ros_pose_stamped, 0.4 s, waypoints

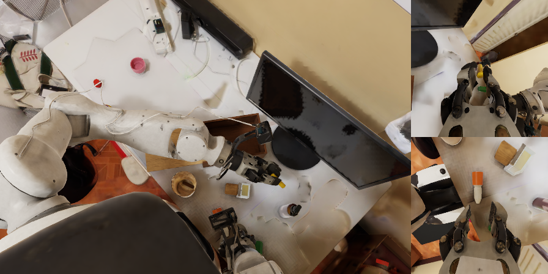R 247 -62 75, 11 43 -89, 96 -27 -1, 43. L 427 -15 177, 49 -83 -25, -45 -49 74, 13. Camera 200 -2 1041, 17 22 -96, 79 -61 0
right_pose: {position: {x: 0.2472, y: -0.0625, z: 0.0746}, orientation: {x: -0.777, y: -0.586, z: -0.180, w: 0.144}}
right_gripper: {position: 0.0433}
left_pose: {position: {x: 0.4269, y: -0.0152, z: 0.1773}, orientation: {x: 0.789, y: -0.064, z: 0.351, w: 0.500}}
left_gripper: {position: 0.0127}

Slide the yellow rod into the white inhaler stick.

right_pose: {position: {x: 0.2378, y: -0.0595, z: 0.0634}, orientation: {x: -0.775, y: -0.594, z: -0.168, w: 0.133}}
right_gripper: {position: 0.0442}
left_pose: {position: {x: 0.4270, y: -0.0152, z: 0.1774}, orientation: {x: 0.789, y: -0.064, z: 0.352, w: 0.500}}
left_gripper: {position: 0.0000}
